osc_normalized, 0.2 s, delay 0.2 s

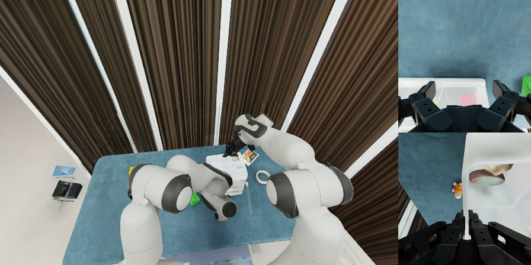R 590 -78 241, -8 61 -79, -99 -13 -1, 5. L 421 -19 24, 55 10 -83, -18 98 0, 85. Camera -70 67 1103, 70 1 -71, -1 -100 -2

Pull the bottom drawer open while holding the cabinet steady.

[0.000, 0.000, 0.000, 0.000, 0.000, 0.000, 1.00, 0.002, 0.005, 0.000, 0.004, -0.004, 0.002, -0.34]
